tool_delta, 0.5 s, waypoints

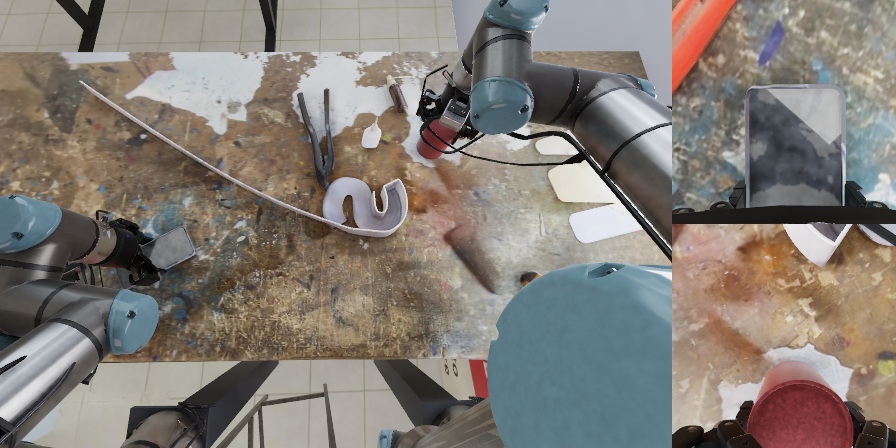R 253 610 383, 0 100 -1, -88 0 48, 73. L -411 666 92, -1 100 0, -49 0 87, 77. Camera 682, 1 97 25, 100 -1 0

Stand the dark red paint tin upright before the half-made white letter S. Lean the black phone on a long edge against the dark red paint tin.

R508495455500500500476 L500500462500500500478
